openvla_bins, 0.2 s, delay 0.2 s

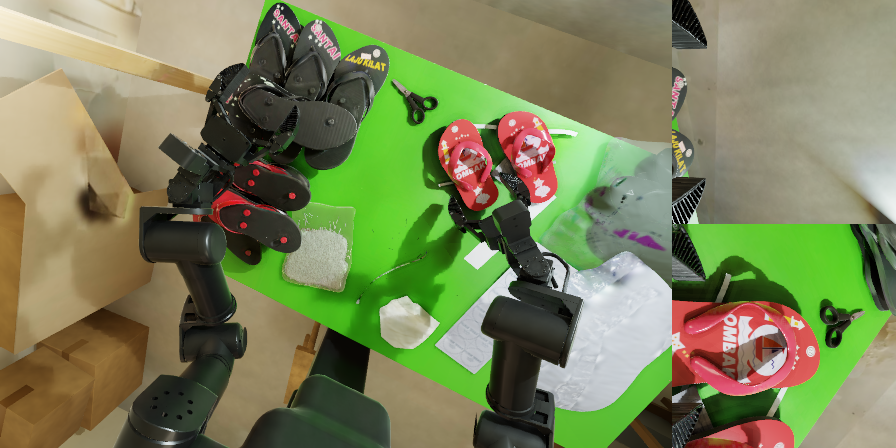R 311 -87 712, -15 -74 66, 86 -43 -28, 100. L -102 -244 545, 63 -78 -6, 78 63 0, 105. Camera 781, -20 23 -95

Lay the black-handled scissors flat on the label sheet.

124 131 107 129 129 127 198 128 128 128 128 128 128 255
